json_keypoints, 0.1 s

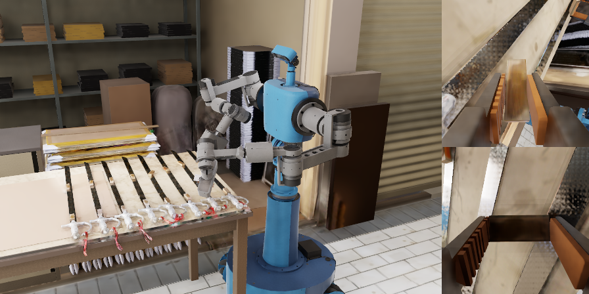R 384 -136 41, 54 -6 -84, -81 -30 -50, 40. L 447 160 58, -27 -73 -62, -44 -48 76, 14. Camera 950 1673 806, -32 -88 -34, -94 35 0
{"right": {"points": [319.2, -128.8, 141.8, 408.6, -126.7, 56.4, 359.9, -144.7, 26.1]}, "left": {"points": [479.1, 247.9, 132.9, 439.2, 151.6, 71.1, 454.4, 168.1, 45.1]}}

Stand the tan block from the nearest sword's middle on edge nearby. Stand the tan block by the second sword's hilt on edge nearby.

{"right": {"points": [319.7, -128.2, 142.7, 408.2, -133.4, 57.2, 362.6, -141.5, 28.1]}, "left": {"points": [478.9, 248.0, 133.4, 441.7, 151.9, 69.9, 451.5, 168.9, 46.0]}}
